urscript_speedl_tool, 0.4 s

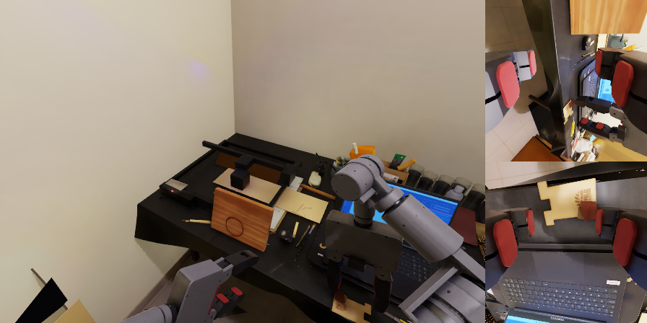R 346 744 368, 14 98 -12, -80 19 57, 106. L -1 701 399, 55 57 61, 38 -82 43, 106. Base. Camera 802, -1 56 83, 100 1 0

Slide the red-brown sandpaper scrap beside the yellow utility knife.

speedl(in_tool([0.009, 0.014, -0.001, 0.00, 0.01, 0.05]), a=5) # right
rq_move(0) # right
speedl(in_tool([0.000, 0.000, 0.000, 0.00, 0.00, 0.00]), a=5) # left
rq_move(0) # left
set_base([0.000, 0.000, 0.000])
